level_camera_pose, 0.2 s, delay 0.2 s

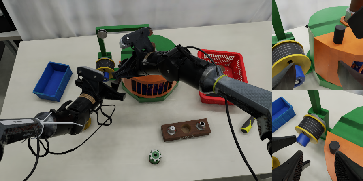R -36 500 388, -51 69 51, 81 18 56, 40. L -98 561 382, 35 38 85, 93 -3 -37, 53. Camera 716, -2 86 51, 100 2 0
R491625347449569551581518556040 L476640346535538585593497463053

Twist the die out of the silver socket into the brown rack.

R497622355453535581588518543040 L476640346535538585593497463054
